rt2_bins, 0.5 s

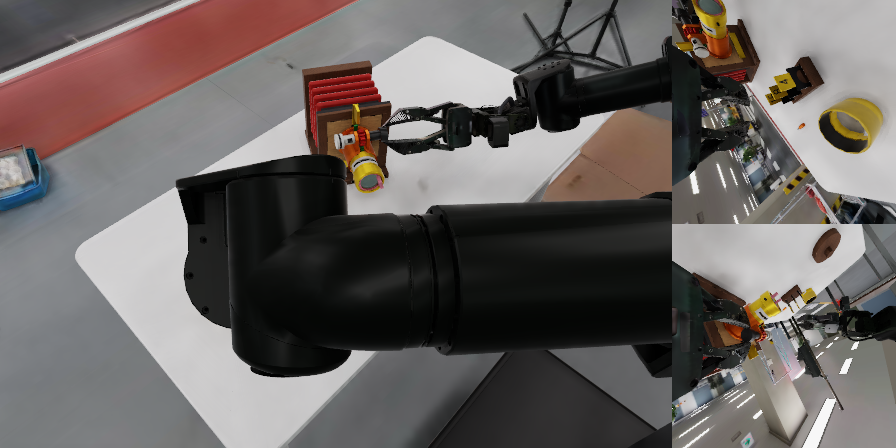R 535 -62 163, 64 77 -8, 41 -25 88, 28. L 606 240 144, 79 -32 -53, 56 73 39, 32. Camera 73 535 789, 45 -44 -77, -70 -71 0

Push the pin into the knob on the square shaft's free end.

0 128 128 128 128 128 128 255 150 166 103 97 164 182 176
